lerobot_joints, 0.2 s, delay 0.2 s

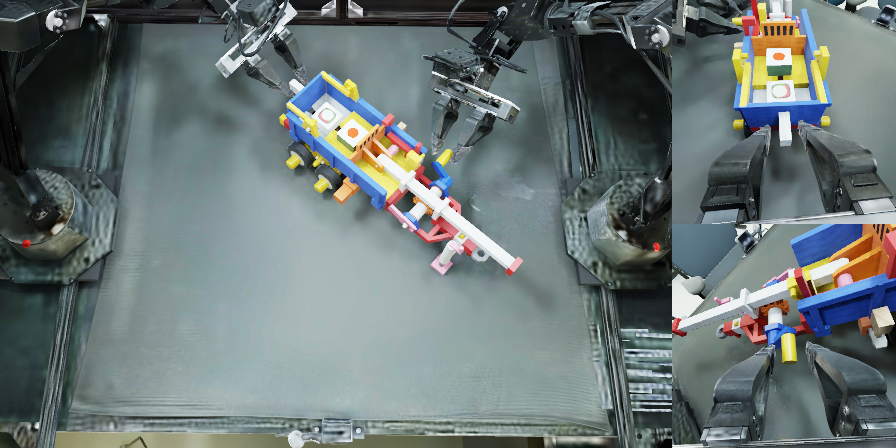R joints -53 16 31 55 84 -114, 101 -167 100, -78 43 -46, 61 68 -40, 29. L joints 53 22 11 -64 77 122, 209 74 119, -58 -66 -47, -75 66 1, 27. Camera -362 5 993, 35 0 -93, 1 -100 0
{"right_j1.pos": -52.7, "right_j2.pos": 15.7, "right_j3.pos": 31.3, "right_j4.pos": 55.3, "right_j5.pos": 84.2, "right_j6.pos": -114.3, "right_grip.pos": 48, "left_j1.pos": 53.3, "left_j2.pos": 22.3, "left_j3.pos": 11.4, "left_j4.pos": -64.3, "left_j5.pos": 76.7, "left_j6.pos": 121.8, "left_grip.pos": 45}

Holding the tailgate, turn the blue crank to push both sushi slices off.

{"right_j1.pos": -52.5, "right_j2.pos": 15.4, "right_j3.pos": 31.6, "right_j4.pos": 55.2, "right_j5.pos": 83.7, "right_j6.pos": -114.4, "right_grip.pos": 27, "left_j1.pos": 53.3, "left_j2.pos": 22.4, "left_j3.pos": 11.4, "left_j4.pos": -64.3, "left_j5.pos": 76.7, "left_j6.pos": 121.9, "left_grip.pos": 23}
